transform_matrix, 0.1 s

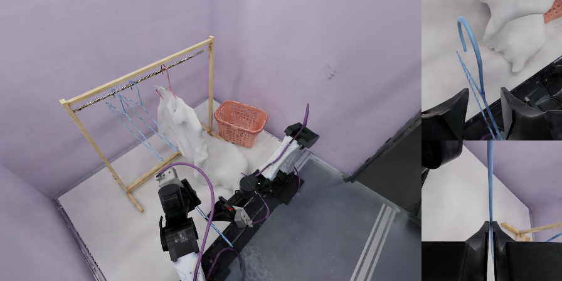R 84 145 198, 10 98 -14, 62 4 78, 3. L 177 161 298, 61 -58 -54, -42 -82 39, 42. Camera -105 333 990, 44 -46 -77, -72 -70 0
right matrix: -0.776 0.622 0.104 0.084 0.167 0.044 0.985 0.145 0.608 0.782 -0.138 0.198; gripper: 0.003
left matrix: 0.671 -0.421 0.610 0.177 0.011 -0.817 -0.576 0.161 0.741 0.394 -0.544 0.298; gripper: 0.042

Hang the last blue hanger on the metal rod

right matrix: -0.776 0.622 0.105 0.084 0.166 0.041 0.985 0.145 0.608 0.782 -0.136 0.198; gripper: 0.000
left matrix: 0.677 -0.410 0.611 0.182 0.017 -0.822 -0.570 0.158 0.735 0.397 -0.549 0.291; gripper: 0.035
